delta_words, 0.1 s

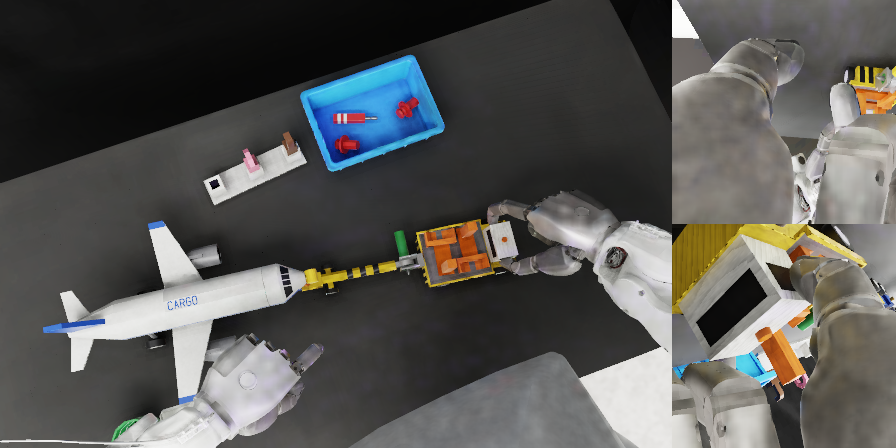R 252 941 167, -49 86 -11, 22 0 -98, 50, tips -48 -70 198, -45 -131 198, -19 -80 96, 0 -82 92, 20 -87 81. L -44 863 -20, 33 94 10, 38 -23 90, 26, tips -43 83 195, -40 115 196, -17 78 100, 1 80 93, 21 83 84. Camera 998, 0 98 20, 100 0 0

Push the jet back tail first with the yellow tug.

R left 8 near 1 tipaway 0 close 7t500501500i500500500l500500500 L right 0 tipaway 0 open 3t500501500m500500500
